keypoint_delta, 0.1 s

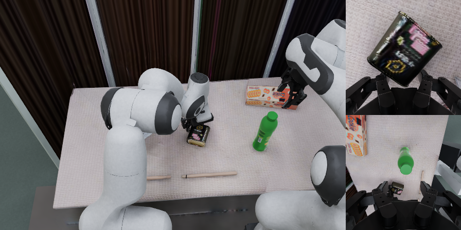R 404 885 712, -26 97 -1, 7 0 -100, 66. L 101 1204 789, 0 100 -3, -94 -1 -34, 55. Camera 1229, 0 81 58, 100 0 0

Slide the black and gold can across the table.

R500500500500500500499499500 L503494483505500510496499508
